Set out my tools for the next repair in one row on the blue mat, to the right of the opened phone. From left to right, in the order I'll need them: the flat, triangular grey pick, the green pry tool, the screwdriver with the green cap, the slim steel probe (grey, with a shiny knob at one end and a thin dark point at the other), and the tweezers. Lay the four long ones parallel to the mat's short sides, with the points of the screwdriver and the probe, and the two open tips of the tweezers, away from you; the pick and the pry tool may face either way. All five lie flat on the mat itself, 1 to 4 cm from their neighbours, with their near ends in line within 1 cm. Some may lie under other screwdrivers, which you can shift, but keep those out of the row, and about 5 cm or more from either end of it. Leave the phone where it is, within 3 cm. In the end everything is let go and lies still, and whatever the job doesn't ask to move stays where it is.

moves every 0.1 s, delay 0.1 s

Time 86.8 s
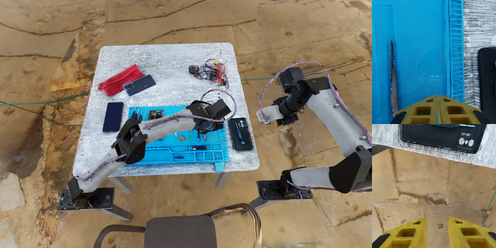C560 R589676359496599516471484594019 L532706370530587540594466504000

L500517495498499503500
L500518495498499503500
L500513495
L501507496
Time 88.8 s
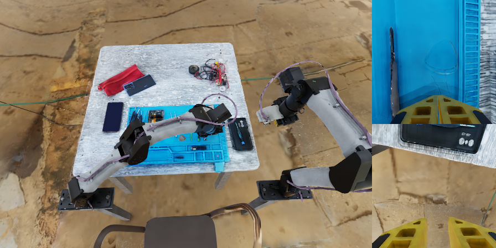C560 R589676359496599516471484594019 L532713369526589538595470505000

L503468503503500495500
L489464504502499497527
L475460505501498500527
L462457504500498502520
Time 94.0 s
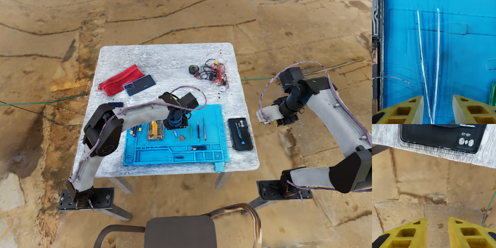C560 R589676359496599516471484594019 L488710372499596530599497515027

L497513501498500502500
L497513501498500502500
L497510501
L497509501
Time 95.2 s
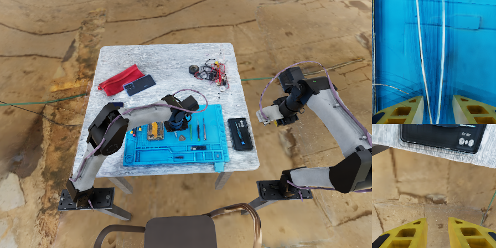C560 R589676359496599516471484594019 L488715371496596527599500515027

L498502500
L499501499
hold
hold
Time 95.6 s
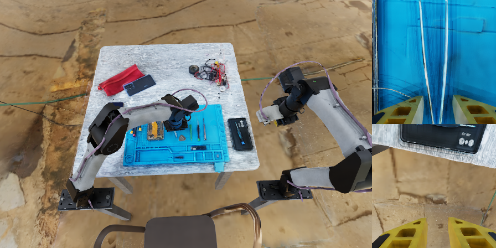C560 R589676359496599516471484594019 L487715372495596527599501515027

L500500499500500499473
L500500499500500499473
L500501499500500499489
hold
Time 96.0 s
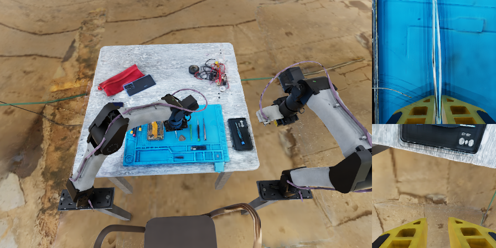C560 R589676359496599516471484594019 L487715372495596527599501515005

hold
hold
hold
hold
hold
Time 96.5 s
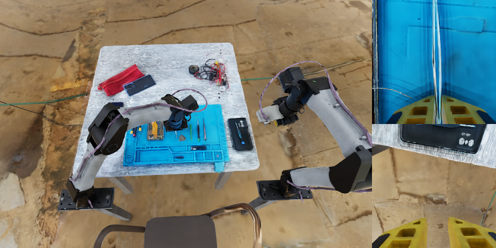C560 R589676359496599516471484594019 L487715372495596527599501515005

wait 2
L501494500500500499497
L502489501501500498497
L504478502503500496497
L505469503505500494497
L518462503505501491497
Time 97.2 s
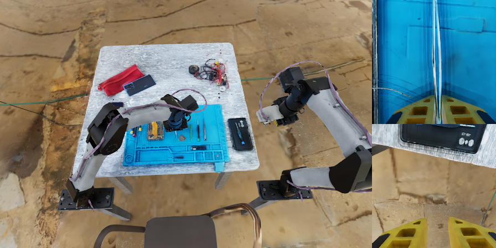C560 R589676359496599516471484594019 L487715372496596527599500515004

L533456504505502489497
L545454504505503487497
L536463503504502490497
L537479497502502491497
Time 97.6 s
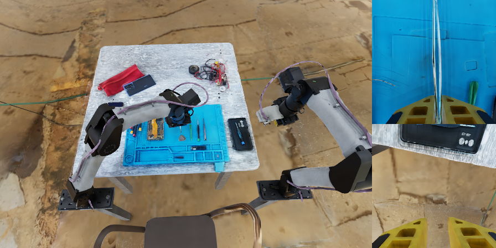C560 R589676359496599516471484594019 L495705374507595531598489513004

L536494494500502493497
L545495496500502491497
L539495498501502492497
L542494498501502491497
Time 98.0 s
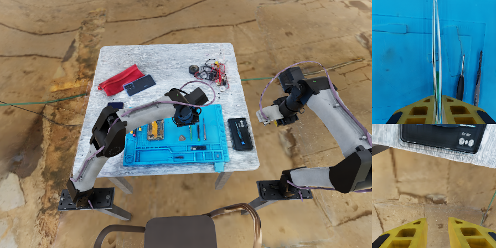C560 R589676359496599516471484594019 L505703372515594530598482510004

L543494499501502490497
L551495500502502488497
L541496498502502490497
L541502497502502490497
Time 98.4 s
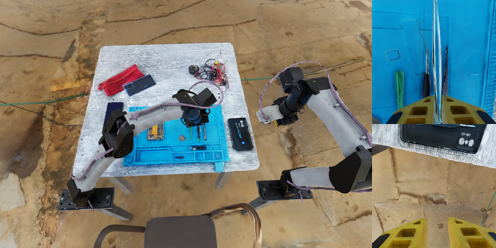C560 R589676359496599516471484594019 L517703372523593530596473508004

L539505498502501490497
L541506502503501489497
L538506501503501490497
L531501501503501491497
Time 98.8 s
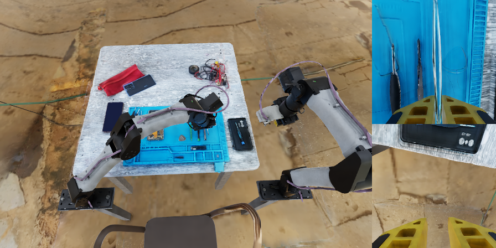C560 R589676359496599516471484594019 L525707370529591529594468506004

L523500501502500494497
L516499502502500495497
L513500503502499497497
L510503501
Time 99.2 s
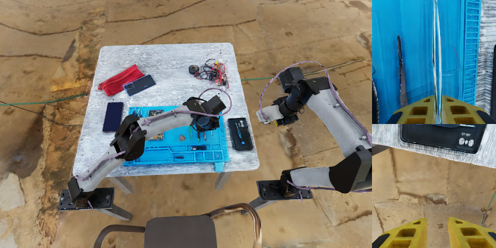C560 R589676359496599516471484594019 L529710370533590528593465505004

L509505501
L508506500501500499497
L508503500
L507506500
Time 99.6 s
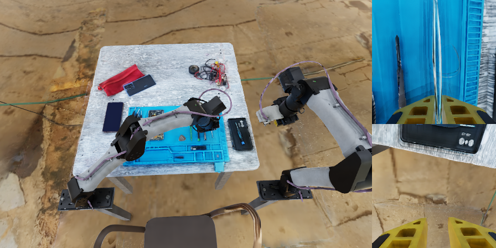C560 R589676359496599516471484594019 L530712370532590528593465505004

L507506500501500499497
L507504500
L507503500
L506503500
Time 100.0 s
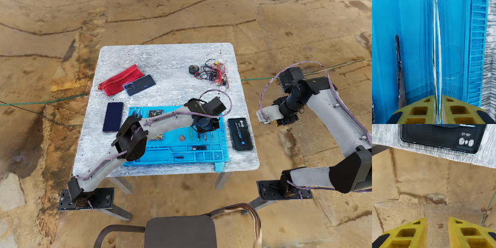C560 R589676359496599516471484594019 L530713370532591528594465505004

L506503500
L506503500
L506502500
L506502499
L505499500
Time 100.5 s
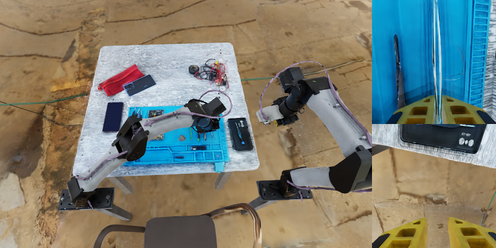C560 R589676359496599516471484594019 L530714370532591528594465505004

L505495501
L503494502
L502495503
L500497502
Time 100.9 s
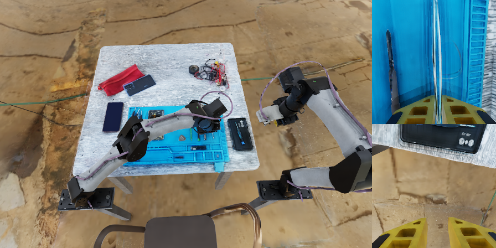C560 R589676359496599516471484594019 L531714370533590528593465505004

L500497502
L500497501
L500498501
hold
hold
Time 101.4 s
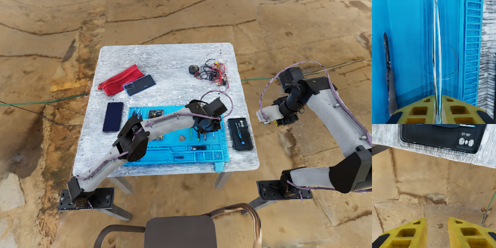C560 R589676359496599516471484594019 L532713370534590528593464505004

hold
L499501500500499501520
L499501500500500501520
L499501499500500501515
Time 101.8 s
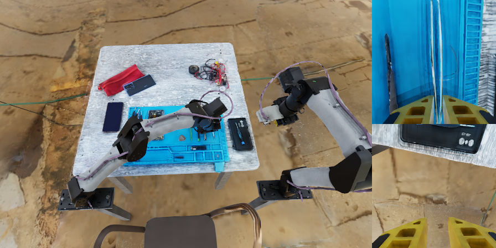C560 R589676359496599516471484594019 L532713370533590529593464505015

L498503498
L498503498
L498503498
L499497499500500500500
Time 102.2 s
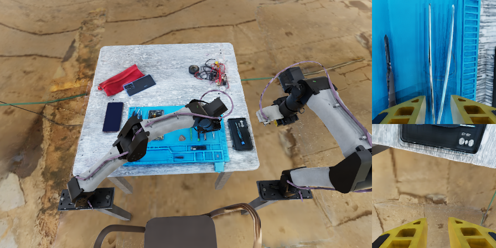C560 R589676359496599516471484594019 L532713370533590529593464505023

L500491500
L502480501501500497500
L503470502503500495500
L491456500501498495500
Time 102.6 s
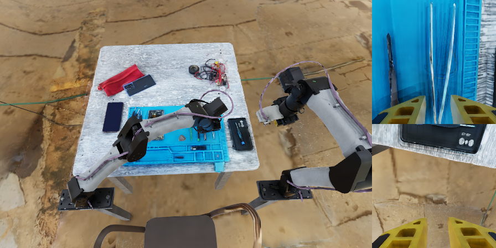C560 R589676359496599516471484594019 L531712370533590529593464505023

L478440498500496496500
L466435495499493496500
L461437494498492495500
L456450496497491496500
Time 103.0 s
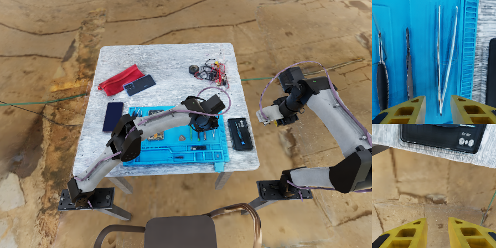C560 R589676359496599516471484594019 L526703367532590529593465508023

L454465497496491497500
L453475495495491498500
L454477492495491498500
L457473492496491496500
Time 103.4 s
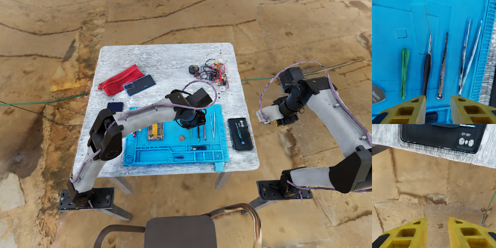C560 R589676359496599516471484594019 L511696366527592528593468518023

L458471492497491496500
L457472492497491496500
L456475492496491496500
L454479491495491497500
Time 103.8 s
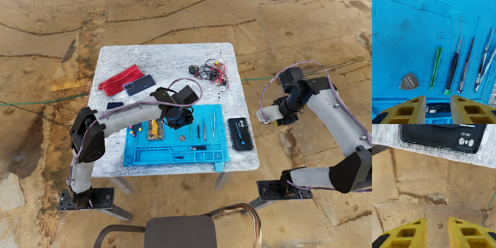C560 R589676359496599516471484594019 L497692364523593527591469528023

L453481490495491497500
L453482488495491498500
L453483487495491498500
L453483487496492498500
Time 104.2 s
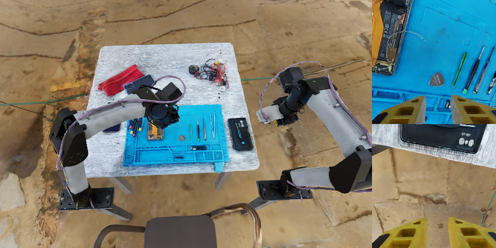C560 R589676359496599516471484594019 L483689363520595525588472538023

L452484487496491498500
L452485486495491498500
L453486486495491499500
L453488485495492499500
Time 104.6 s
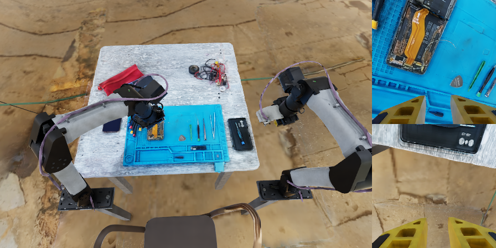C560 R589676359496599516471484594019 L468686361517596524584474547023

L452489484495492499500
L452489483495492500500
L452489483495492500500
L453489482495492500500
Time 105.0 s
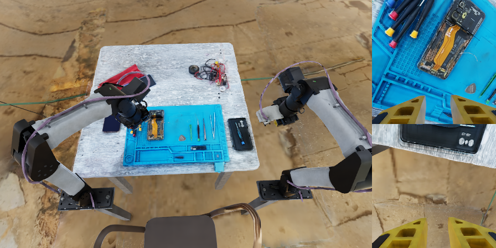C560 R589676359496599516471484594019 L454683359513597523579476557023

L452491481495493500500
L452491481495493500500
L453491481496494500500
L457491481496495500500
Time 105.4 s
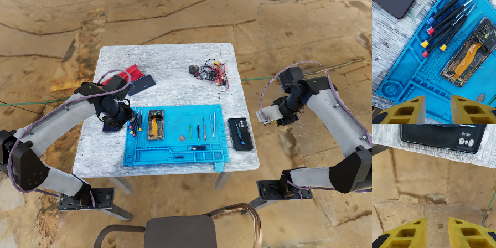C560 R589676359496599516471484594019 L439680357509597521572479566023

L469493482496497500500
L475494483496498500500
L478496484496499500500
L478495486497498499500
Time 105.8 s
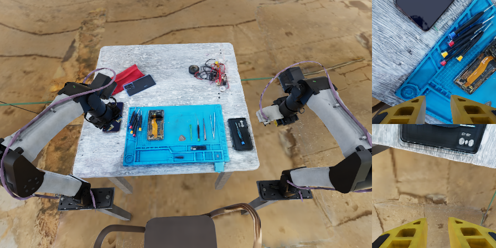C560 R589676359496599516471484594019 L429678355505598519568482571023

L481494486
L485495486498500499500
L488496487498500499500
L489497487
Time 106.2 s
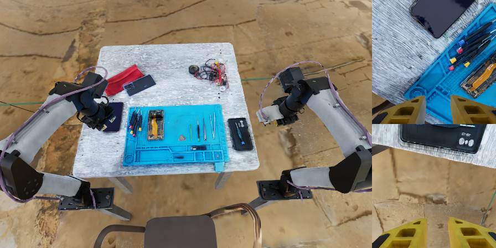C560 R589676359496599516471484594019 L423677354504598518566484573023

L489497488499500498500
L490496488499499498500
L491496488
L494497489
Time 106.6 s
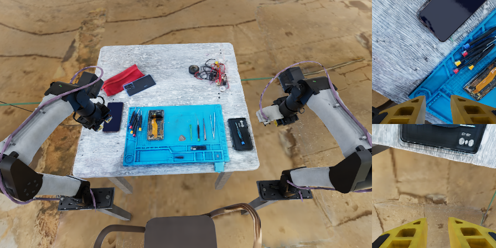C560 R589676359496599516471484594019 L419677353503598517565485575023

L497498490
L499498491
L499497491
L499497491
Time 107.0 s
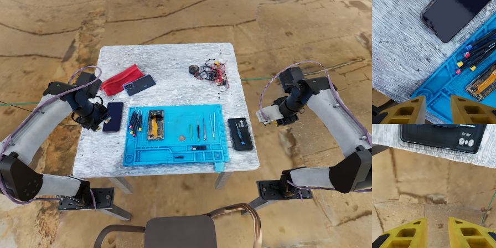C560 R589676359496599516471484594019 L418677353502599517565486575023

L499497491
L500498492
L500500495
L501501498
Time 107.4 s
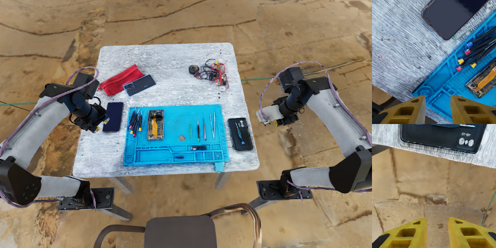C560 R589676359496599516471484594019 L418676351504598517565484574023

hold
hold
hold
hold
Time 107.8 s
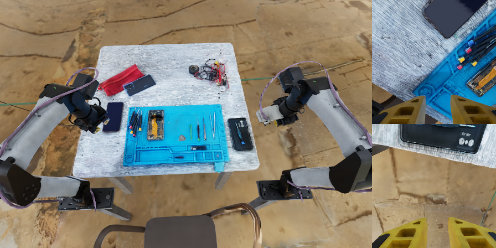C560 R589676359496599516471484594019 L418676351505599516565484574023

hold
hold
hold
hold
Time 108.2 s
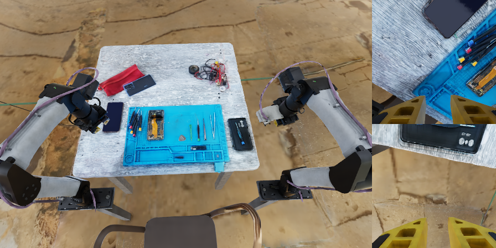C560 R589676359496599516471484594019 L418676351505599516565484574023

hold
hold
hold
hold
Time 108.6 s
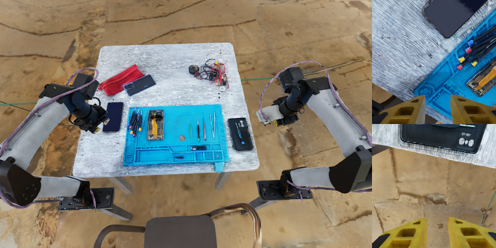C560 R589676359496599516471484594019 L418676351505599516565484574023

hold
hold
hold
hold
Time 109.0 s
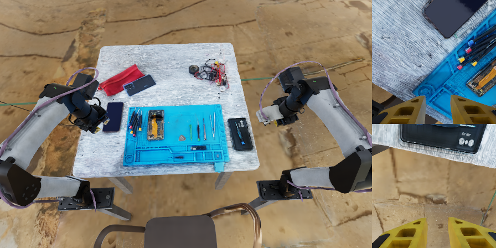C560 R589676359496599516471484594019 L418676351505599516565484574023

done
